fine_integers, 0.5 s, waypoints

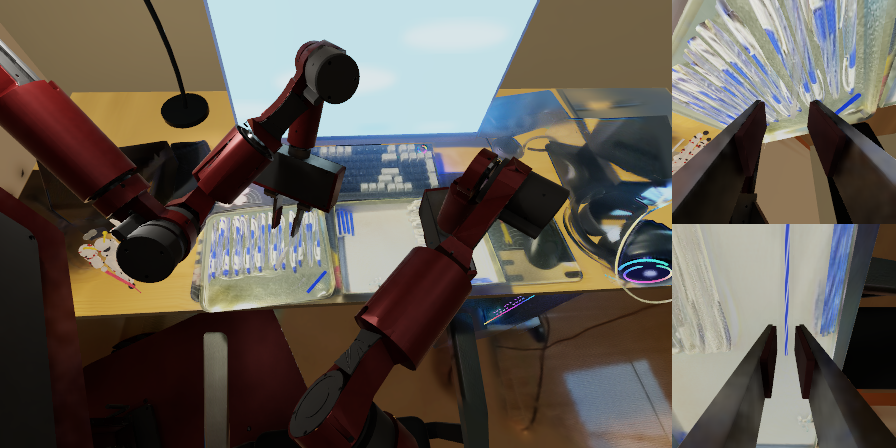R 583 -27 25, 10 -4 -99, -38 -92 0, 15. L 353 156 72, -38 -29 -88, 62 -78 -1, 34. Camera 274 -154 614, 27 43 -86, 88 -47 4
58310,-2730,2530,30583,-6105,1581,1456,35343,15567,7228,27390,9609,-7000,3411

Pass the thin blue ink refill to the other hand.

58325,-2724,1511,30577,-6103,1572,1320,35328,15561,7232,27387,9601,-7007,3408
